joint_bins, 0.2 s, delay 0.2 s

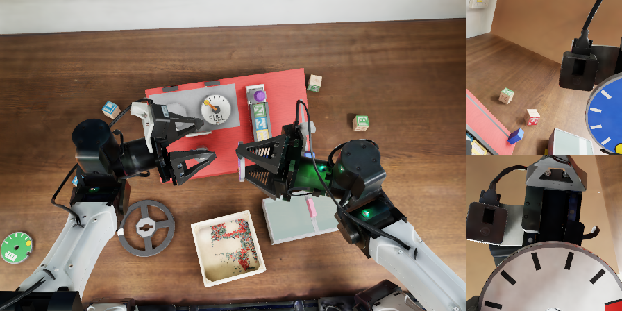R joints 23 66 34 25 -50 101, 258 2 271, 29 96 -7, -23 0 -97, 67. L joints -3 79 38 34 72 -13, 307 72 259, 25 -97 -3, -89 -24 38, 85. Camera 34 36 895, 36 -2 -93, -4 -100 1

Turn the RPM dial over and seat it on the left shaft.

128 128 129 126 128 127 68 125 128 128 126 131 133 222
